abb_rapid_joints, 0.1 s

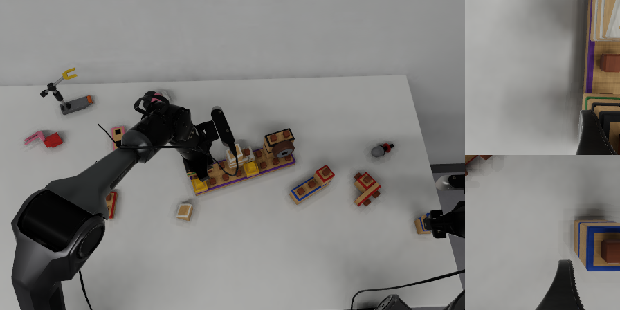R joints -50 77 -39 16 48 -59, 189 -452 89, 25 1 -97, 0 -100 0, 59. L joints -28 118 -90 -11 55 48, 369 40 69, 8 -23 -97, -96 -28 -1, 31. Camera 5 1 853, 43 -3 -90, -6 -100 1
T_ROB_R: MoveAbsJ [-50.2,77.3,-39.4,16.1,47.9,-59.2], vmax, fine, tool0;
T_ROB_R: g_MoveTo 59.0;
T_ROB_L: MoveAbsJ [-28.4,117.8,-89.7,-10.7,54.8,48.4], vmax, fine, tool0;
T_ROB_L: g_MoveTo 31.0;

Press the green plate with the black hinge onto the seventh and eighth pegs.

T_ROB_R: g_MoveTo 57.9;
T_ROB_L: MoveAbsJ [-28.7,117.4,-89.6,-11.1,54.9,48.3], vmax, fine, tool0;
T_ROB_L: g_MoveTo 19.1;
